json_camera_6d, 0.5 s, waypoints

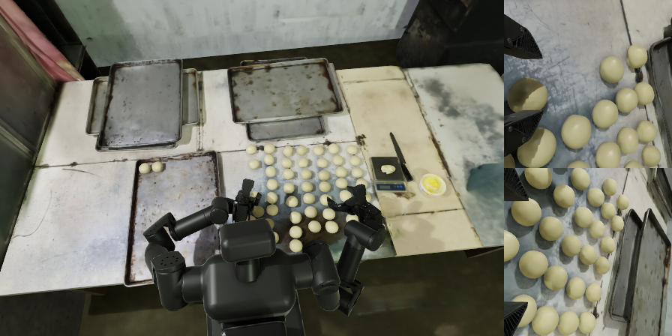R 394 109 1312, -38 -36 85, 88 -42 21, 108. L -4 125 1386, 17 -24 95, 97 20 -13, 65. Camera 1347, -1 -48 -88
{"right": {"position": [0.394, 0.109, 1.312], "rotation": [-0.281, -0.835, -0.474, 0.883, -0.418, 0.212], "gripper": 0.108}, "left": {"position": [-0.004, 0.125, 1.386], "rotation": [0.162, -0.949, -0.271, 0.971, 0.201, -0.125], "gripper": 0.065}}

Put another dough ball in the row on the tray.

{"right": {"position": [0.394, 0.109, 1.312], "rotation": [-0.281, -0.835, -0.474, 0.883, -0.418, 0.212], "gripper": 0.108}, "left": {"position": [0.014, 0.130, 1.394], "rotation": [0.178, -0.944, -0.277, 0.966, 0.221, -0.133], "gripper": 0.067}}
